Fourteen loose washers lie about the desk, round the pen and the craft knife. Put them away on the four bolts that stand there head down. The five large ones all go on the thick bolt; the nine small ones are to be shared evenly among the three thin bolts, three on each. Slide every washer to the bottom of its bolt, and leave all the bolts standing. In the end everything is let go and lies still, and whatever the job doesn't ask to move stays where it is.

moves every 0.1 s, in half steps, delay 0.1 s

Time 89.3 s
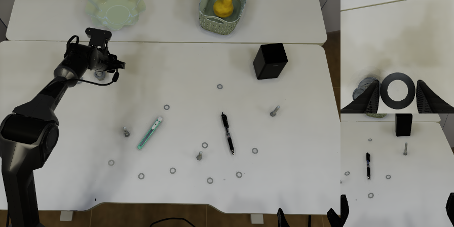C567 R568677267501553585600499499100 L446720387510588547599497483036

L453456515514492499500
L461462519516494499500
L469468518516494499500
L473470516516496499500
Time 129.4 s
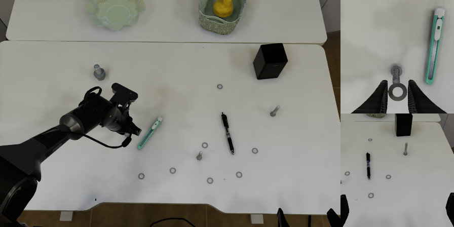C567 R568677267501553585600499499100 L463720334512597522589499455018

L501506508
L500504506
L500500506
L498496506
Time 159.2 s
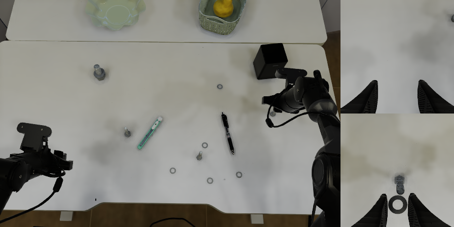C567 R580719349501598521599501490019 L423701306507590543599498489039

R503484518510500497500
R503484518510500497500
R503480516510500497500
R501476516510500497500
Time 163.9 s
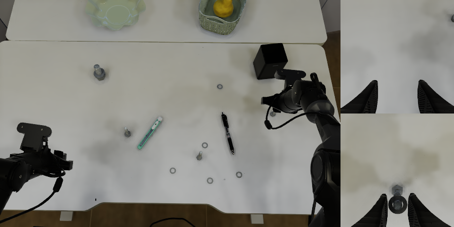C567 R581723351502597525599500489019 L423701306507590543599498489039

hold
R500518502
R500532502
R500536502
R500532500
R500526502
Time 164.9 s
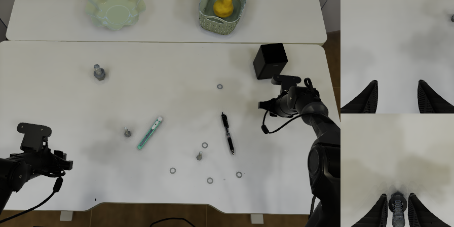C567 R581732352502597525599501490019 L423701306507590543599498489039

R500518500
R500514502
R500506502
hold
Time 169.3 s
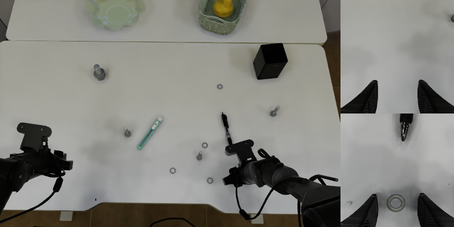C567 R549737301494599515595500531039 L423701306507590543599498489039

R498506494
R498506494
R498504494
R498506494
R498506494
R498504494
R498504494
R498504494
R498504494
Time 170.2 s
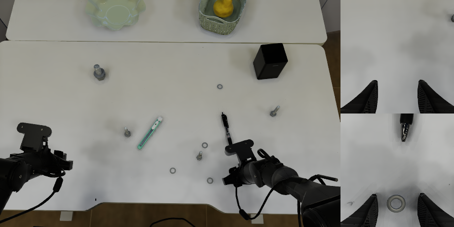C567 R548737301494599516595500531039 L423701306507590543599498489039

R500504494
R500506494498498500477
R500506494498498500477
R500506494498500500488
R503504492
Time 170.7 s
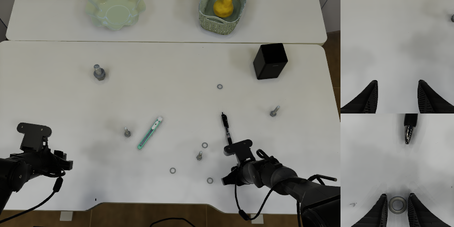C567 R548737301494598517595500533019 L423701306507590543599498489039

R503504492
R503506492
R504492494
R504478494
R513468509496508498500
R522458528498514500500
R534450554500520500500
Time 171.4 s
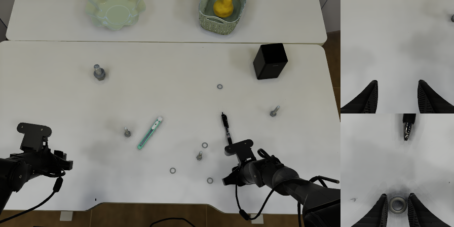C567 R549734301495599514595500530019 L423701306507590543599498489039

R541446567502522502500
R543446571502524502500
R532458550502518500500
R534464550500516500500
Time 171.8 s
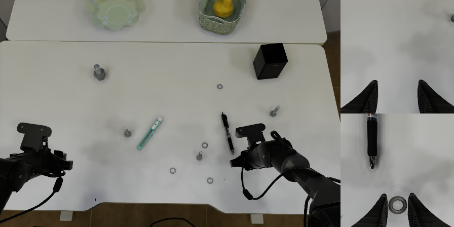C567 R555727312497599516598500519019 L423701306507590543599498489039

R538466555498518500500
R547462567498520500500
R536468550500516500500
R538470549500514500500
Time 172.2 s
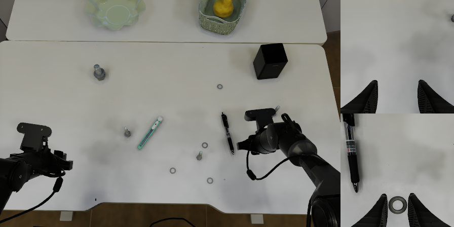C567 R561723322498599516599500510019 L423701306507590543599498489039

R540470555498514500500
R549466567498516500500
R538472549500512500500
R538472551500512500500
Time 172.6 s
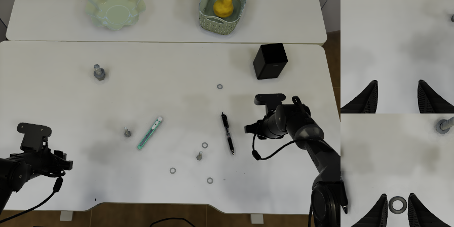C567 R567719332499599516600500502019 L423701306507590543599498489039

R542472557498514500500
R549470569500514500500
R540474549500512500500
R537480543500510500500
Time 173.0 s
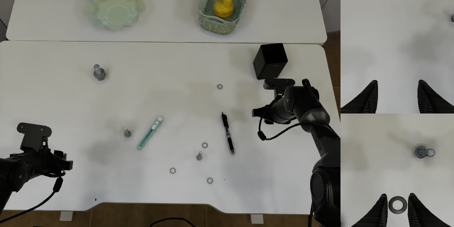C567 R573717342500599516600501496019 L423701306507590543599498489039

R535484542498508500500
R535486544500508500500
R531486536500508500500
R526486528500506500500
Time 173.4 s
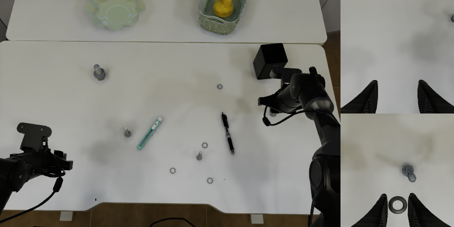C567 R577717348501599515600501493019 L423701306507590543599498489039

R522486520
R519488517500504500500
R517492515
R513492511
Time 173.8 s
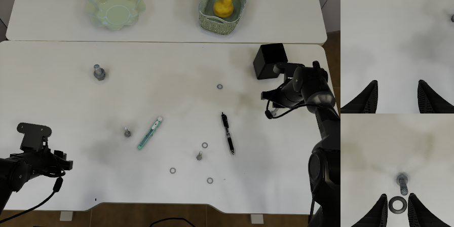C567 R579717351501599515600501491019 L423701306507590543599498489039

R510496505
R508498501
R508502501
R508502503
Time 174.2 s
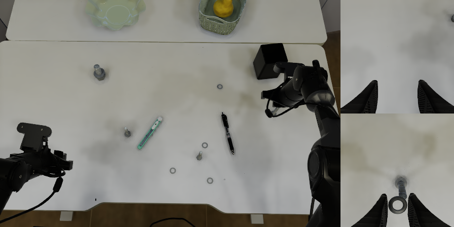C567 R579718352501599514600501491019 L423701306507590543599498489039

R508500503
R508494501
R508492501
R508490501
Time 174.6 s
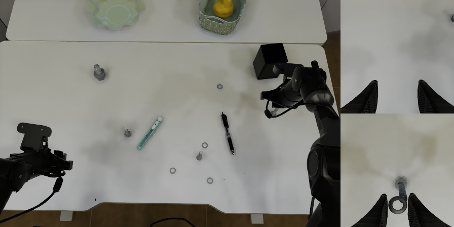C567 R579719352501599514600501491019 L423701306507590543599498489039

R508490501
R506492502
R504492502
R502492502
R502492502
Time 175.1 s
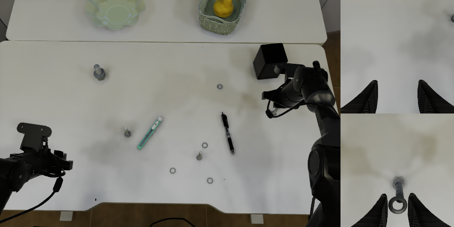C567 R580719352501599515599501490019 L423701306507590543599498489039

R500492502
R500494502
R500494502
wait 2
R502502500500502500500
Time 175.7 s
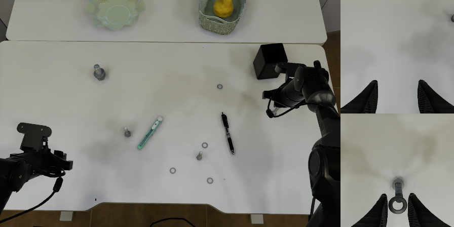C567 R580719352501599515599501490019 L423701306507590543599498489039

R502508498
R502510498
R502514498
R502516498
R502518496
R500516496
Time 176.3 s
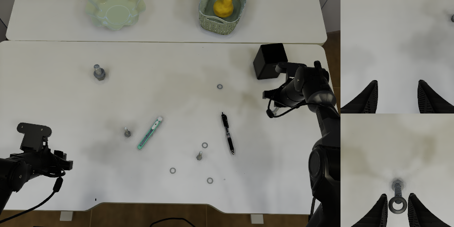C567 R581719352501599516599501490019 L423701306507590543599498489039

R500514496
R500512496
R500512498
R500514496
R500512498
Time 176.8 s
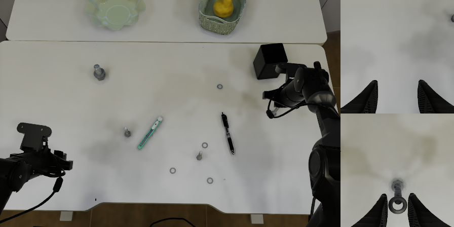C567 R581719352501599516599501490019 L423701306507590543599498489039

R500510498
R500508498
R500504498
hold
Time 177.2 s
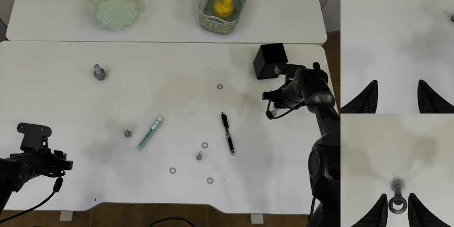C567 R581720352501599515599501489019 L423701306507590543599498489039

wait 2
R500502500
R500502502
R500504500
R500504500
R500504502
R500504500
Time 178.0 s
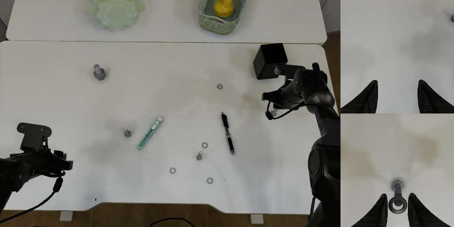C567 R581721352501599515599501489019 L423701306507590543599498489039

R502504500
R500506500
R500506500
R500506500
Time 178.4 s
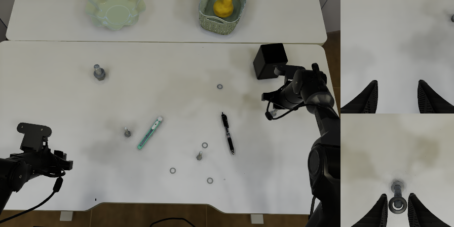C567 R581722352501599515599501489019 L423701306507590543599498489039

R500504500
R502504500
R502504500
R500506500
